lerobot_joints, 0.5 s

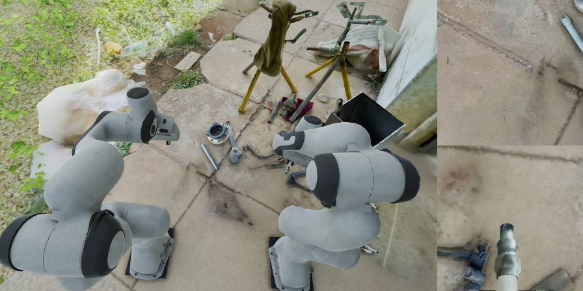R joints -29 -6 29 -155 10 142 -122, 376 -302 162, -13 5 -99, 35 94 0, 13. L joints -1 -38 0 -158 -1 120 44, 333 299 324, 1 -1 -100, 2 -100 1, 78. Camera -196 8 1134, 55 3 -83, 8 -100 1
{"right_j1.pos": -29.0, "right_j2.pos": -5.9, "right_j3.pos": 29.3, "right_j4.pos": -155.1, "right_j5.pos": 9.6, "right_j6.pos": 142.0, "right_j7.pos": -122.3, "right_grip.pos": 17, "left_j1.pos": -0.5, "left_j2.pos": -38.2, "left_j3.pos": 0.0, "left_j4.pos": -157.7, "left_j5.pos": -0.9, "left_j6.pos": 119.9, "left_j7.pos": 44.0, "left_grip.pos": 100}

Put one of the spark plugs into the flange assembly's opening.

{"right_j1.pos": -25.6, "right_j2.pos": 0.2, "right_j3.pos": 34.0, "right_j4.pos": -147.3, "right_j5.pos": 3.7, "right_j6.pos": 141.4, "right_j7.pos": -115.2, "right_grip.pos": 8, "left_j1.pos": -0.5, "left_j2.pos": -38.2, "left_j3.pos": 0.0, "left_j4.pos": -157.7, "left_j5.pos": -0.9, "left_j6.pos": 119.9, "left_j7.pos": 44.0, "left_grip.pos": 100}
